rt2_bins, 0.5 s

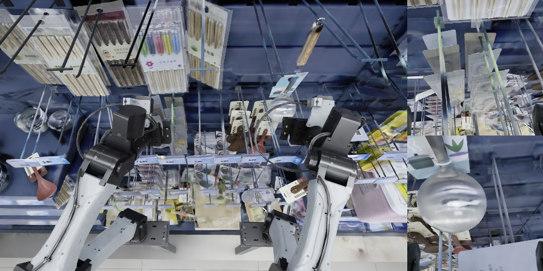R 270 -280 1137, 84 -2 -54, -5 -100 -4, 94. L 271 158 1122, 80 -10 -60, -7 -100 7, 98. Camera -102 -6 1707, 49 1 -87, 1 -100 -1

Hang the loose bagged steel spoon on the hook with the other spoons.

0 118 99 128 156 139 74 13 112 94 143 77 125 82 0
